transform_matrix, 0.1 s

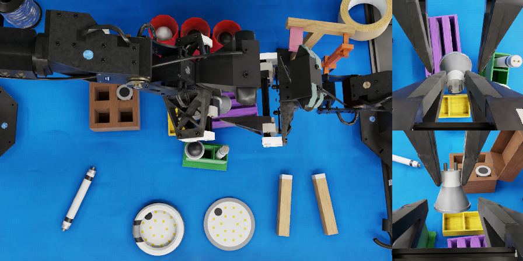R 4 -54 177, 0 96 -29, 100 0 0, 46. L 3 -37 203, 1 -52 -85, -100 -1 -1, 16. Camera -145 21 757, 17 -4 -98, -1 -100 4
right matrix: 0.002 1.000 -0.003 0.004 0.286 0.002 0.958 -0.054 0.958 -0.002 -0.286 0.177; gripper: 0.046
left matrix: 0.000 -1.000 0.010 0.003 -0.852 -0.005 -0.524 -0.037 0.524 -0.009 -0.852 0.203; gripper: 0.016

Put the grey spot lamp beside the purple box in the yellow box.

right matrix: 0.000 1.000 -0.004 0.003 0.282 0.003 0.959 -0.063 0.959 -0.001 -0.282 0.181; gripper: 0.047
left matrix: 0.018 -1.000 0.013 0.005 -0.859 -0.022 -0.511 -0.032 0.512 -0.002 -0.859 0.204; gripper: 0.009
